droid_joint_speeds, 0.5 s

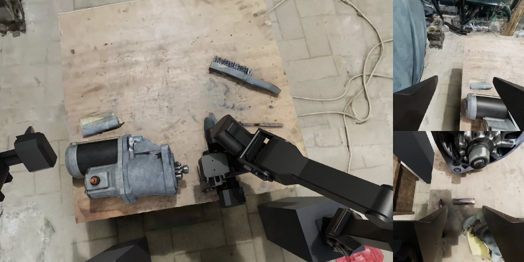R joints 39 92 50 -25 -23 -42, 222 -43 42, 4 53 -85, 100 -7 0, 56. L joints 0 70 73 -43 -1 1, 355 312 268, 76 1 -65, 0 -100 -2, 86. Camera 165 11 774, 22 -7 -97, -26 -97 1

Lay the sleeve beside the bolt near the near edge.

[-0.03, -0.34, 0.20, -0.32, -0.05, 0.00, 0.35, 0.00, 0.00, 0.00, 0.00, 0.00, 0.00, 0.01]
